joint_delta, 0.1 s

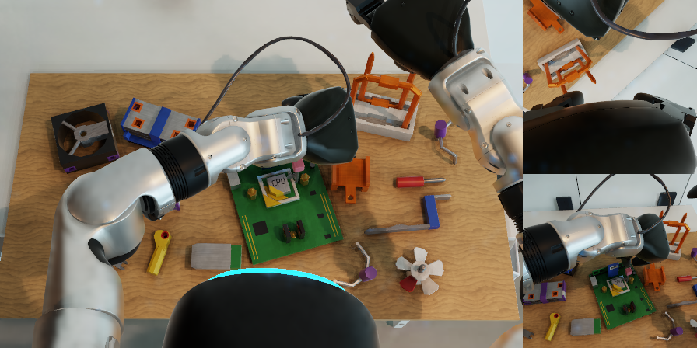R joints -59 -51 44 14 -33 -7 3, 423 -89 249, 38 25 -89, 47 78 42, 51, tips -32 53 137, -33 111 128, -56 40 57. L joints -70 22 -75 28 47 -15 -16, 349 -15 100, 23 31 -92, 22 -94 -26, 6, tips -1 77 128, 3 89 131, 43 42 57. Camera 0 0 859, 38 4 -92, 9 -100 -1

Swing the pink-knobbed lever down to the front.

R500500500500500500500505t500501500i500500500 L472456469617524434556497t500500500i500500500
